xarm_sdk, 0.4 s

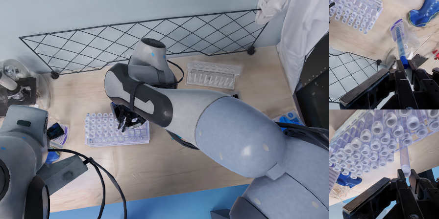R 408 147 158, -40 40 -82, -67 -74 -4, 15. L 342 320 372, 37 21 -90, -48 88 0, 12. Camera 171 30 979, 33 -4 -94, -14 -99 0
right.set_servo_cartesian([407.8, 147.3, 157.6, -177.4, 34.5, -40.7])
right.set_gripper_position(145)
left.set_servo_cartesian([341.9, 319.8, 372.2, 179.9, 25.3, -151.4])
left.set_gripper_position(113)

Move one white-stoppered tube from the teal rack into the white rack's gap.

right.set_servo_cartesian([408.5, 148.7, 139.0, -177.3, 34.6, -40.5])
right.set_gripper_position(0)
left.set_servo_cartesian([341.9, 319.7, 372.1, 179.9, 25.3, -151.4])
left.set_gripper_position(0)
